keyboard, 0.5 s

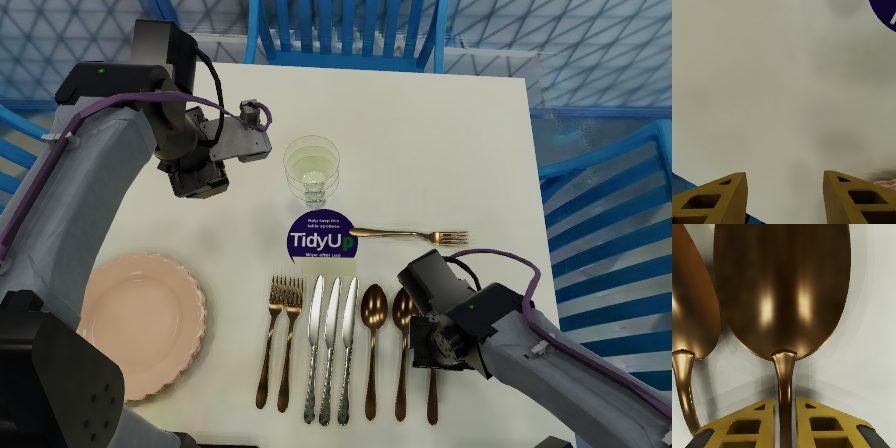R 151 680 74, 1 100 0, 100 -1 -8, 6. L -182 537 310, 2 97 26, 34 23 -91, 34. Camera 698, 0 92 38, 100 0 0

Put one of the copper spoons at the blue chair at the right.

R> d7 r48 w4 k2 q7 l2 x6
